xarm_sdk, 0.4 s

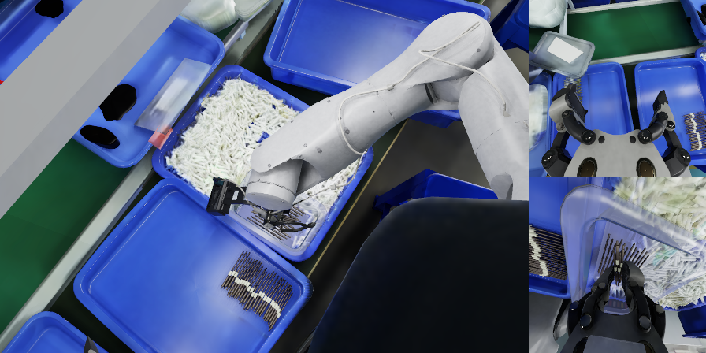R 344 -195 39, 0 0 -100, 36 -93 0, 13. L 458 240 208, 82 -12 -56, -14 -99 2, 121. Camera 207 43 1021, 19 -28 -94, -83 -56 0
right.set_servo_cartesian([344.1, -195.4, 38.5, 180.0, -0.2, 21.3])
right.set_gripper_position(90)
left.set_servo_cartesian([457.9, 240.2, 207.6, 178.4, -55.6, -6.4])
left.set_gripper_position(850)

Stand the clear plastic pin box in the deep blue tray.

right.set_servo_cartesian([343.4, -194.6, 35.6, 180.0, -0.1, 21.8])
right.set_gripper_position(187)
